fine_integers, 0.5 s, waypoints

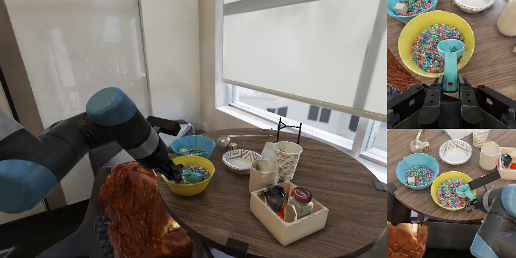R 462 -244 114, 54 0 -84, 1 -100 0, 20. Camera 85 -599 462, 74 55 -38, 58 -81 -4
46245,-24360,11408,-30165,-208,-8765,2012

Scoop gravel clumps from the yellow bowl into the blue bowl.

47604,-26003,13914,-30442,-3720,-5122,32
